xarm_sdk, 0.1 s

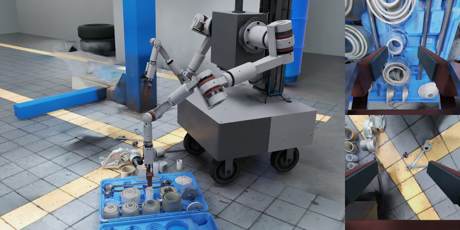R 396 -402 360, 28 1 -96, -1 -100 -1, 78. L 551 219 120, 0 1 -100, -18 -98 -1, 52. Camera 935 1620 980, -32 -88 -34, -94 34 0
right.set_servo_cartesian([395.9, -402.2, 359.6, -179.2, -16.5, -1.0])
right.set_gripper_position(849)
left.set_servo_cartesian([550.6, 219.3, 119.6, -179.2, 0.2, -10.5])
left.set_gripper_position(560)

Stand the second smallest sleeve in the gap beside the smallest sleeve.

right.set_servo_cartesian([395.9, -402.2, 359.6, -179.3, -16.4, -0.9])
left.set_servo_cartesian([556.6, 237.7, 126.8, -179.8, 0.5, -9.3])
left.set_gripper_position(556)
